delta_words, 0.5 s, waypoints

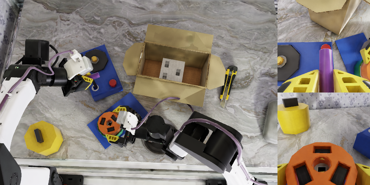R -112 878 210, -95 19 25, 26 1 97, 78. L -183 772 338, 68 68 26, 38 -2 -92, 15. Camera 935, -2 94 35, 100 2 0

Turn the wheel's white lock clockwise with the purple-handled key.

R right 2 away 3 cw 1 close 41 L left 6 down 14 away 7 tipaway 1 ccw 1 tipleft 2 close 15
